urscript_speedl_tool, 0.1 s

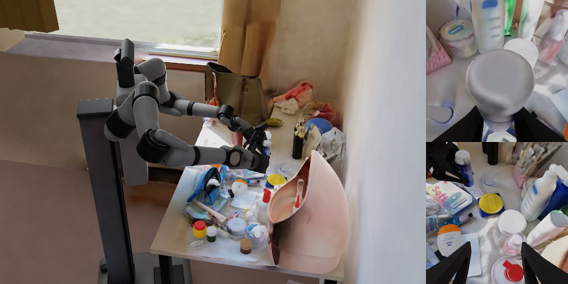R 181 1042 1386, 45 58 68, 85 -6 -52, 50. L 227 1166 1609, 58 50 -64, -74 0 -68, 29. Camera 1287, 0 56 83, 100 0 0

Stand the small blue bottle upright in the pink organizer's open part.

speedl(in_tool([0.024, -0.031, 0.035, 0.25, -0.05, -0.19]), a=5) # right
rq_move(112) # right
speedl(in_tool([0.009, 0.039, -0.004, -0.24, -0.04, 0.13]), a=5) # left
rq_move(205) # left
